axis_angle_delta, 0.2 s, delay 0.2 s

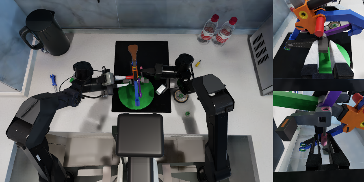R 430 -54 180, 12 99 2, -16 0 99, 10. L 371 27 207, 20 -93 -30, -97 -13 -21, 15. Camera 74 -20 929, 32 0 -95, -4 -100 -1

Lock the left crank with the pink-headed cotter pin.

right position: -0.4 0.1 0.4; rotation: 0.07 -0.96 -0.28 4.9; gripper: 0.0
left position: 0.0 0.0 0.0; rotation: -0.03 0.98 0.21 0.2; gripper: 0.0
